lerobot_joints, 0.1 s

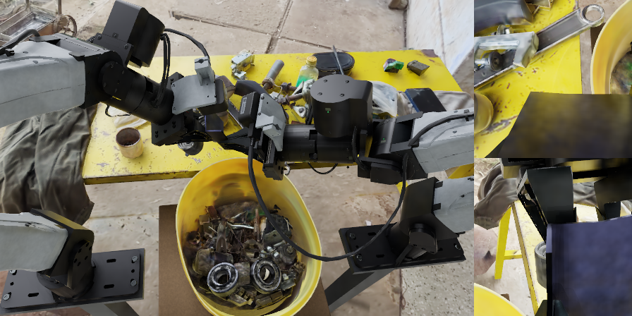R joints 59 63 17 25 -9 -19, 152 23 139, 34 87 -34, 93 -26 26, 2. L joints -31 67 41 -30 31 54, 199 60 128, 14 -68 -71, -98 0 -20, 38. Camera -174 80 567, 56 -13 -82, -13 -99 6
{"right_j1.pos": 59.2, "right_j2.pos": 62.7, "right_j3.pos": 17.1, "right_j4.pos": 25.3, "right_j5.pos": -8.8, "right_j6.pos": -19.5, "right_grip.pos": 2, "left_j1.pos": -30.8, "left_j2.pos": 66.8, "left_j3.pos": 40.9, "left_j4.pos": -30.3, "left_j5.pos": 30.9, "left_j6.pos": 54.0, "left_grip.pos": 38}

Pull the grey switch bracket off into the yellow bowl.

{"right_j1.pos": 58.5, "right_j2.pos": 58.8, "right_j3.pos": 15.2, "right_j4.pos": 23.1, "right_j5.pos": -9.9, "right_j6.pos": -20.6, "right_grip.pos": 0, "left_j1.pos": -30.8, "left_j2.pos": 66.8, "left_j3.pos": 40.8, "left_j4.pos": -30.5, "left_j5.pos": 30.8, "left_j6.pos": 53.8, "left_grip.pos": 0}
